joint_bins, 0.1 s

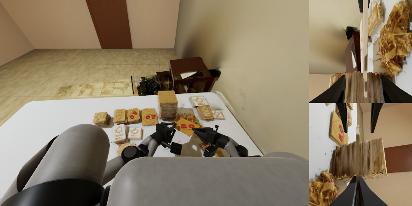R joints 47 19 31 -132 -31 -69 -42, 337 -133 130, 56 80 -19, 31 1 95, 2. L joints 18 58 -44 -140 -68 4 -1, 353 -35 127, 63 -75 -20, -31 0 -95, 39. Torso joints 609. Base. Camera 66 59 603, 69 0 -72, 0 -100 0

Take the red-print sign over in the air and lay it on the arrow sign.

128 128 128 128 128 128 128 0 128 132 128 125 129 129 130 114 128 128 128 128
